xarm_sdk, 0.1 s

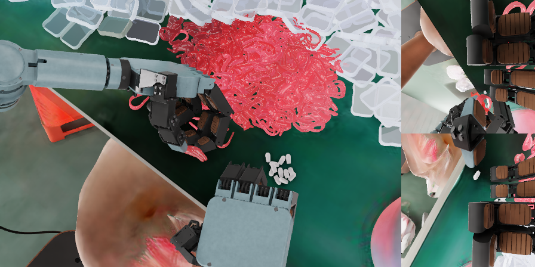R 438 -100 23, 16 -6 -99, -99 -3 -16, 27, tips -73 -77 105, -74 -112 111, -52 -124 110, -14 -82 62, 5 -92 53. L 459 2 62, -69 -49 -53, 71 -33 -62, 18, tips -70 82 100, -72 115 108, -44 111 100, -12 82 62, 8 92 53. Camera 287 -141 756, 27 20 -94, 62 -79 1
right.set_servo_cartesian([438.0, -100.4, 22.8, -170.9, -3.6, -89.1])
right.set_gripper_position(157)
right.move_thumb(-72.9, -77.1, 104.5)
right.move_index(-74.3, -111.7, 111.3)
right.move_middle(-52.3, -124.2, 110.2)
right.move_ring(-14.2, -81.9, 62.3)
right.move_little(5.4, -92.1, 53.5)
left.set_servo_cartesian([458.5, 1.9, 62.1, -130.5, 35.6, 99.1])
left.set_gripper_position(102)
left.move_thumb(-70.3, 82.0, 100.2)
left.move_index(-72.2, 115.2, 108.3)
left.move_middle(-44.3, 111.2, 99.9)
left.move_ring(-12.1, 82.5, 61.5)
left.move_little(8.2, 91.7, 52.8)

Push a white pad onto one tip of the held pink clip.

right.set_servo_cartesian([438.0, -100.5, 22.7, -170.9, -3.7, -89.1])
right.set_gripper_position(172)
right.move_thumb(-72.9, -77.4, 104.2)
right.move_index(-74.3, -111.6, 111.3)
right.move_middle(-52.2, -123.8, 110.0)
right.move_ring(-14.2, -81.6, 61.6)
right.move_little(5.4, -91.8, 52.8)
left.set_servo_cartesian([460.4, 2.8, 62.3, -130.0, 35.4, 99.9])
left.set_gripper_position(87)
left.move_thumb(-70.9, 82.0, 100.4)
left.move_index(-72.3, 115.5, 108.4)
left.move_middle(-44.2, 110.9, 99.7)
left.move_ring(-12.0, 82.3, 61.0)
